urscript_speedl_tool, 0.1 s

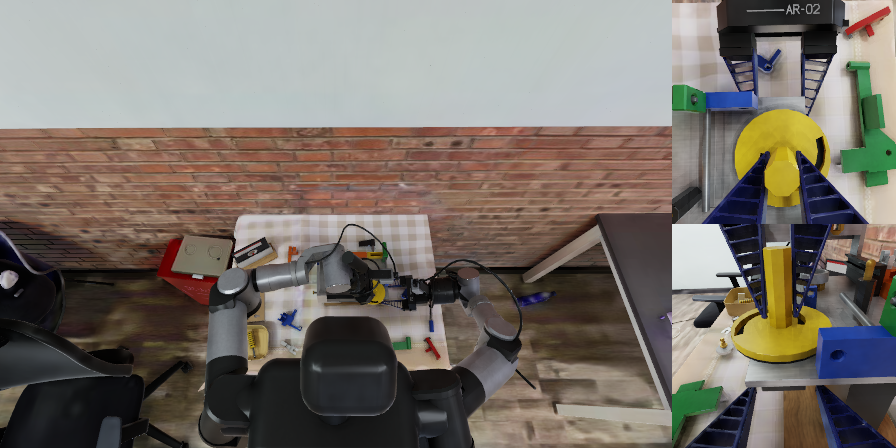R 164 1165 309, -98 18 -2, -2 1 100, 51. L 125 1109 306, 49 87 1, 2 0 -100, 23. Camera 1296, 0 89 45, 100 0 0

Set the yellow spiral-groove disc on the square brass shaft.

speedl(in_tool([0.000, 0.000, 0.000, 0.00, 0.00, 0.00]), a=5) # right
rq_move(129) # right
speedl(in_tool([0.001, 0.005, 0.010, 0.00, 0.00, 0.00]), a=5) # left
rq_move(174) # left
